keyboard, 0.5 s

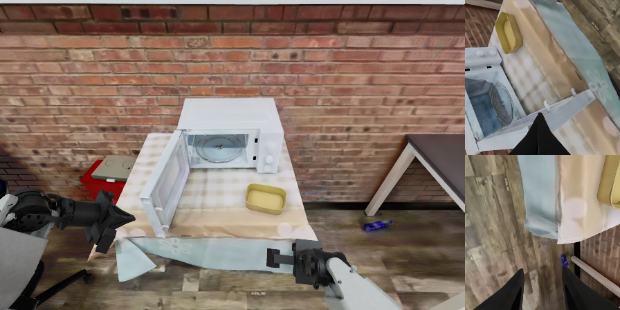R 191 656 286, 0 89 46, 10 -46 88, 34. L -266 525 336, 60 71 37, -50 69 -52, 0. Base. Camera 830, 0 67 74, 100 0 0

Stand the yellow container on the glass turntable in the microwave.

B 25 4 0.1
